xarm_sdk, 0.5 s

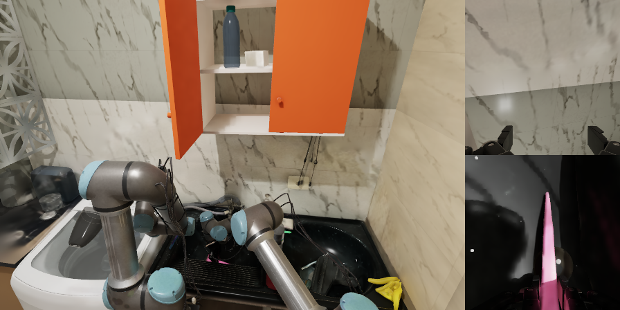R 498 249 -167, -7 -19 -98, -99 16 4, 25. L 406 527 507, 84 24 48, -25 97 -5, 88. Camera -545 1 996, 90 14 -41, 15 -99 0
right.set_servo_cartesian([497.9, 249.1, -167.3, 177.9, -11.3, -99.0])
right.set_gripper_position(239)
left.set_servo_cartesian([406.5, 526.9, 506.9, -5.5, 61.1, 9.9])
left.set_gripper_position(850)

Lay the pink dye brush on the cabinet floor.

right.set_servo_cartesian([496.9, 250.1, -162.6, 177.9, -11.4, -98.9])
right.set_gripper_position(3)
left.set_servo_cartesian([406.5, 527.0, 506.7, -5.5, 61.1, 9.9])
